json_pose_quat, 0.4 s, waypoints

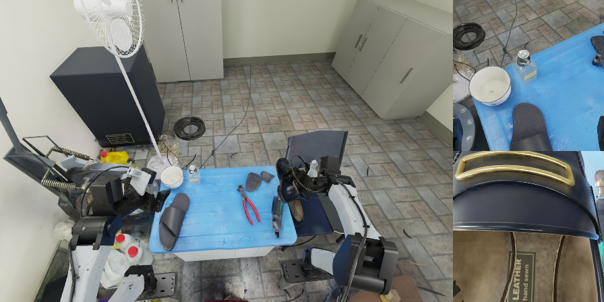R 293 -282 369, 50 52 -69, -35 -61 -71, 86. L 254 236 499, 74 -39 -55, -49 -87 -5, 97. Camera -110 9 1090, 65 -4 -76, -9 -100 -2
{"right": {"position": [0.293, -0.282, 0.369], "rotation": [0.350, -0.879, 0.270, -0.179], "gripper": 0.086}, "left": {"position": [0.254, 0.236, 0.499], "rotation": [0.098, 0.848, -0.236, 0.464], "gripper": 0.097}}

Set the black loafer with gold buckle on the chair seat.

{"right": {"position": [0.315, -0.389, 0.291], "rotation": [0.168, -0.927, 0.139, -0.304], "gripper": 0.044}, "left": {"position": [0.250, 0.333, 0.493], "rotation": [0.011, 0.967, -0.033, 0.252], "gripper": 0.098}}
